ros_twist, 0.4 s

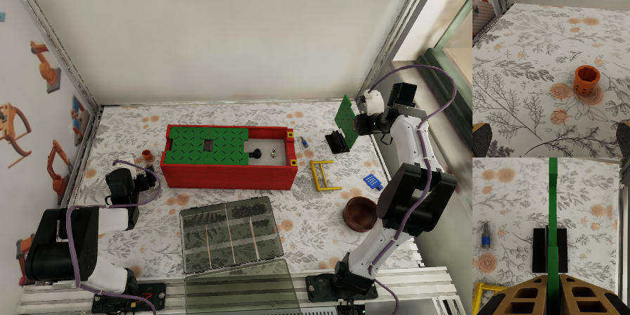R 468 -431 177, 61 7 -79, 13 -99 1, 6. L 386 339 65, 88 19 -43, 20 -98 -1, 93. Camera -102 16 879, 54 -3 -84, -5 -100 1

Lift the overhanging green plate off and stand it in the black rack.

right_twist: {linear: {x: 0.000, y: -0.001, z: 0.000}, angular: {x: 0.00, y: 0.00, z: 0.00}}
right_gripper: {position: 0.000}
left_twist: {linear: {x: 0.000, y: 0.000, z: 0.000}, angular: {x: 0.00, y: 0.00, z: 0.00}}
left_gripper: {position: 0.093}
